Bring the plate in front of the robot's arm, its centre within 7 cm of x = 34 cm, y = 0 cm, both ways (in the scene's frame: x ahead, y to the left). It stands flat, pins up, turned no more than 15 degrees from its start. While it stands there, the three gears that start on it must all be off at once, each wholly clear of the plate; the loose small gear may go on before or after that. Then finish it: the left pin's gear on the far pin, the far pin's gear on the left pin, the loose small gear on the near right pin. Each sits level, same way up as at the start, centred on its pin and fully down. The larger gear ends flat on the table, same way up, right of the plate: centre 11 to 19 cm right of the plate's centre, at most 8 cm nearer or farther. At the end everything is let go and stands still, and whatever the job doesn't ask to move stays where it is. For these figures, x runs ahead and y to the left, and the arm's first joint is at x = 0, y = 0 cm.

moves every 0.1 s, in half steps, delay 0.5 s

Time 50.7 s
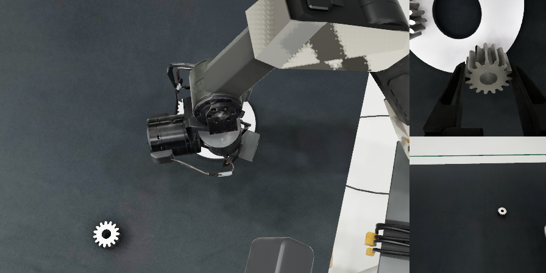C570 R509697320506598517594500466041

R500516500
R500512500
R502510499
R502506499
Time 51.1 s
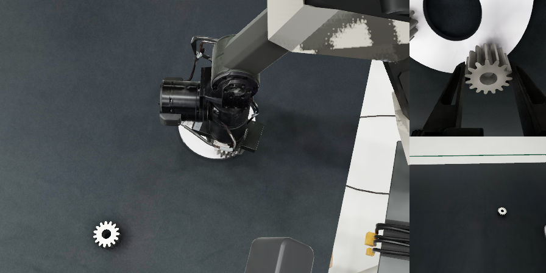C570 R509699320500600502594500466041

R500504500
R500504500
R502504499
R500504500
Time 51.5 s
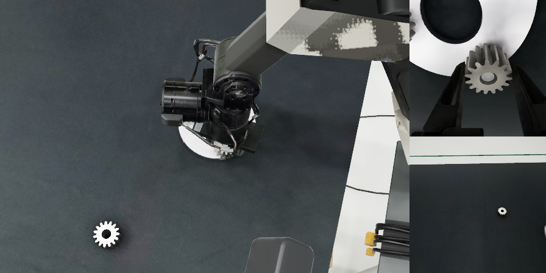C570 R509701320499600501594501465041

hold
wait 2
R500502500498500501520
R500502500498500501520
R502502499500500500517
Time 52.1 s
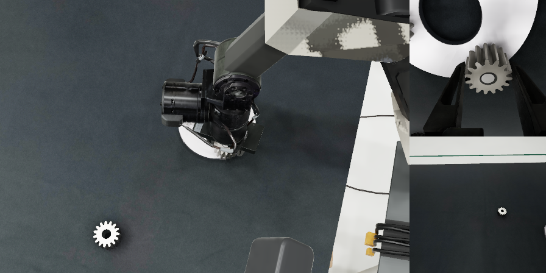C570 R509701320500600501594501466041

hold
hold
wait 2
R499488498
R499476498
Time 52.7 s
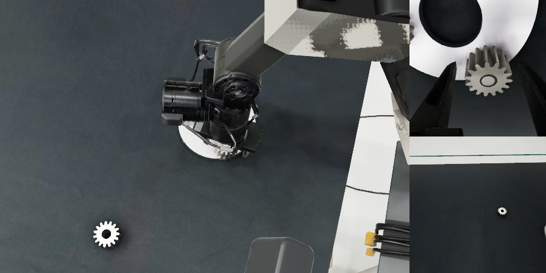C570 R510702321500600501594501465060

R496458499
R494444502
R476460490501486504509
R461480480505470503509
R454496472504462501505
R458504471503460497500
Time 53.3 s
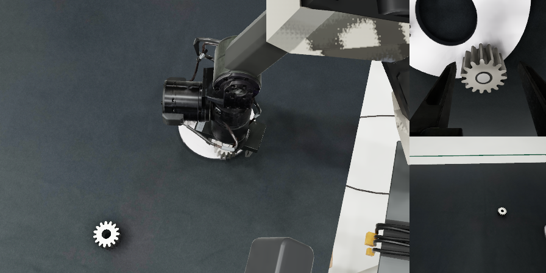C570 R511700320502600501594499466060

R456506471506462498500
R456506471506462500500
R457504469504460499500
R458504471504462499500
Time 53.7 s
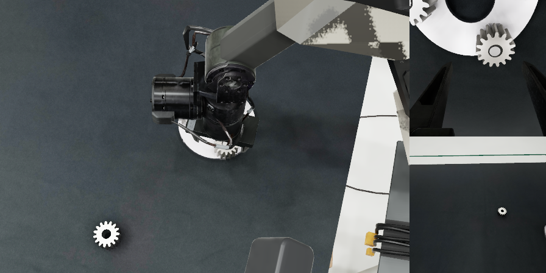C570 R506693318499600503598501479068

R456504471506462500500
R456504471506462500500
R457504469504462501500
R458506471505462503500
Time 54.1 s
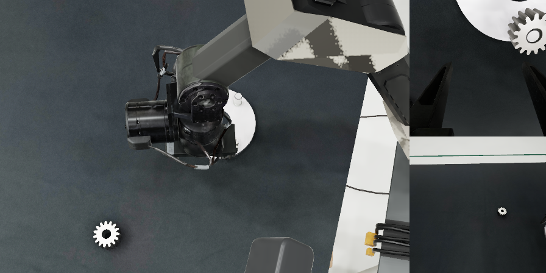C570 R498693313499600507600501507068

R458506471505462503500
R458504471504462501500
R456504469505462503500
R456506469503462503500
